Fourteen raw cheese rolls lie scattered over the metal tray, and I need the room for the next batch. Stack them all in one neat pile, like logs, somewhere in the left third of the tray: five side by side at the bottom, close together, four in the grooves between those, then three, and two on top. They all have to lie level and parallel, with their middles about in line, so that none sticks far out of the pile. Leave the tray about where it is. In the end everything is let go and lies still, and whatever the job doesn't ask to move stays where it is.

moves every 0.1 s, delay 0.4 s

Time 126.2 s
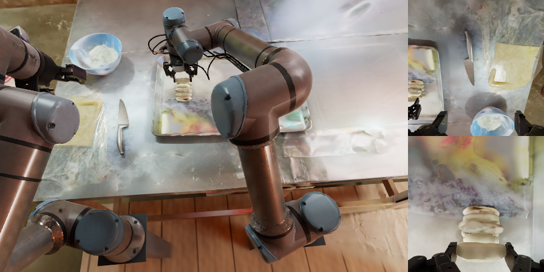C562 R474715425500600500400500497066 L403635358494589545400497492087

R500509499
R500507499
R500504499
R500502500
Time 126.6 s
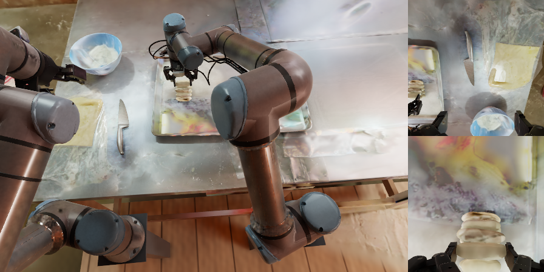C562 R474718423500600500400500497066 L403635358494589545400497492087

hold
hold
R500500500500500500514
R500500500500500500511
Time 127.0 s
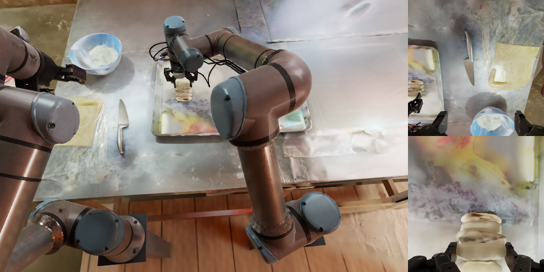C562 R474719423500600500400500497066 L403635358494589545400497492087

R500499500500500500511
R500499500500500500511
R500493500500500500507
R500486500
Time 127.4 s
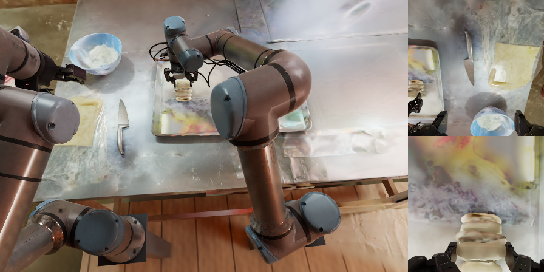C562 R474719423500600500400500497066 L403635358494589545400497492087

R510474501500503500500
R519462502500505500500
R547463505501514500500
R573469508501522500500
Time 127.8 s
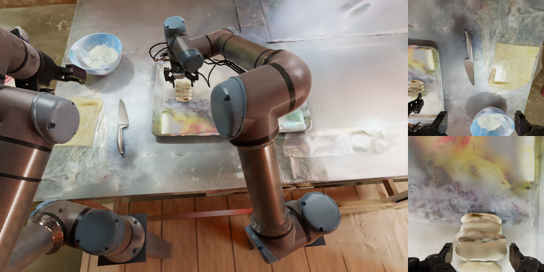C562 R474719423500600500400500497076 L403635358494589545400497492087

R596481509501532500500
R611490510500539500500
R619499511500545500500
R623505511500550500500
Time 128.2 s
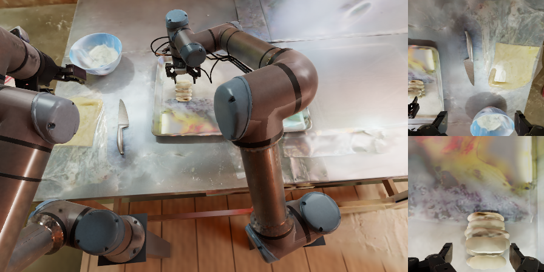C562 R483711424500600500400500507077 L403635358494589545400497492087

R623512510500552500500
R621517510501553500500
R608522508501551500500
R595526507501549500500
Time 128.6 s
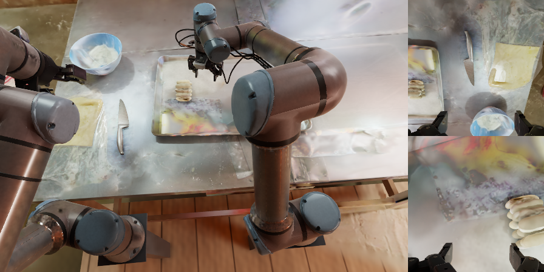C562 R511710426500600500409500541077 L403635358494589545400497492087

R570527505501544500500
R550527504500538500500
R530520502500527500500
R517514501500517500500
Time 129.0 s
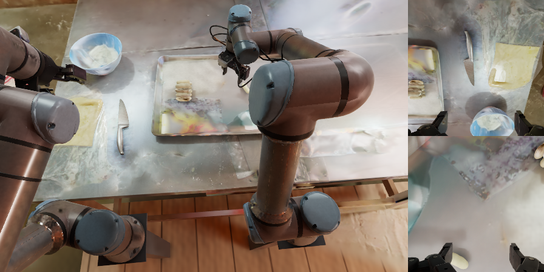C562 R535714428500600500430500572077 L403635358494589545400497492087

R509508500500510500500
R505504500500505500500
R503502500
R502501500
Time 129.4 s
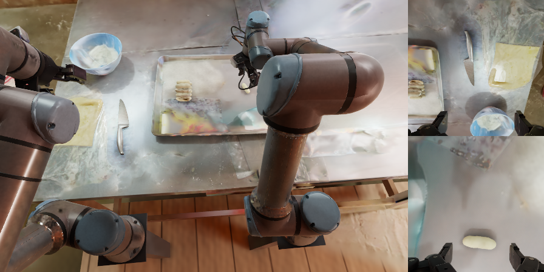C562 R546720429500600500454500589077 L403635358494589545400497492087

hold
hold
hold
hold
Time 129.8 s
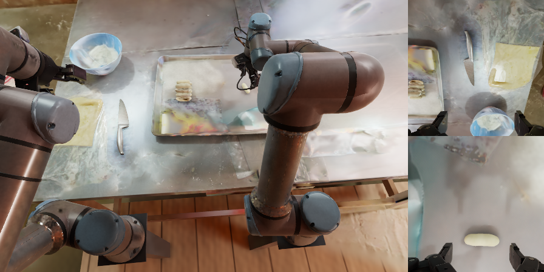C562 R547721429500600500458500591077 L403635358494589545400497492087

hold
R498503501
R497506503
R497515503
R497522503
R498526502
R498529501
R499525500
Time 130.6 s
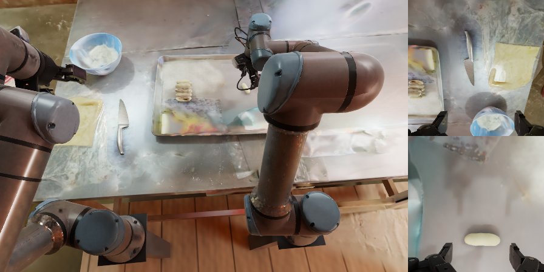C562 R547722429500600500458500591077 L403635358494589545400497492087

R499521500
R499514500
R499509500
R499505500
